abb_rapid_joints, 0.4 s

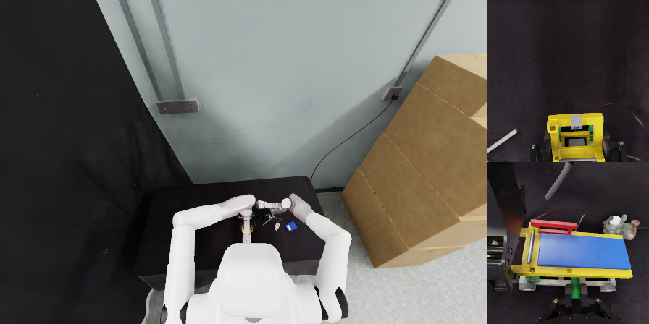R joints 67 34 -95 -57 43 -13 44, 509 -70 49, 14 77 -62, 99 -4 17, 11. L joints -93 4 120 -68 3 -27 -60, 432 -14 65, 0 -1 -100, 4 100 -1, 64. Camera -58 14 1181, 67 -3 -74, -7 -100 -3
T_ROB_R: MoveAbsJ [66.5,34.1,-95.3,-56.9,43.3,-12.7,44.2], vmax, fine, tool0;
T_ROB_R: g_MoveTo 11.4;
T_ROB_L: MoveAbsJ [-93.1,3.9,119.7,-68.3,3.1,-27.5,-60.4], vmax, fine, tool0;
T_ROB_L: g_MoveTo 63.9;

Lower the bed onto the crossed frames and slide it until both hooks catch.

T_ROB_R: MoveAbsJ [66.5,34.0,-95.3,-57.0,43.2,-12.5,44.0], vmax, fine, tool0;
T_ROB_R: g_MoveTo 0.0;
T_ROB_L: MoveAbsJ [-93.0,3.8,119.8,-68.2,3.2,-27.4,-60.4], vmax, fine, tool0;
T_ROB_L: g_MoveTo 52.4;
